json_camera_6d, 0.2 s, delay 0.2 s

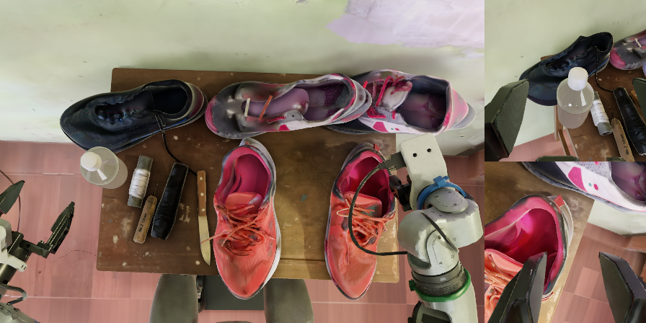R 269 22 732, -2 -31 95, 94 -32 -8, 42. L -294 54 662, 38 -81 45, 92 36 -12, 82. Camera 880, 2 -18 -98
{"right": {"position": [0.269, 0.022, 0.732], "rotation": [-0.333, -0.893, -0.304, 0.943, -0.322, -0.085], "gripper": 0.042}, "left": {"position": [-0.294, 0.054, 0.662], "rotation": [0.064, -0.459, -0.886, 0.925, 0.361, -0.120], "gripper": 0.082}}

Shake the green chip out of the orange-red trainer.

{"right": {"position": [0.273, 0.022, 0.732], "rotation": [-0.316, -0.901, -0.298, 0.949, -0.303, -0.088], "gripper": 0.042}, "left": {"position": [-0.294, 0.054, 0.662], "rotation": [0.065, -0.459, -0.886, 0.925, 0.361, -0.119], "gripper": 0.082}}
